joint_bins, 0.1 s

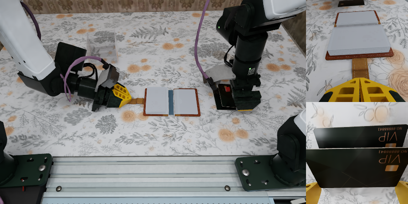R joints 13 88 44 -48 8 -70, 216 -262 28, 1 -14 -99, 100 -4 1, 85. L joints -28 114 25 43 59 45, 216 53 13, -3 -93 -37, -100 5 -4, 0. Camera -161 -33 457, 63 2 -77, 0 -100 -2

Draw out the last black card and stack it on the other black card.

128 128 128 128 128 128 222 128 129 128 129 129 128 0
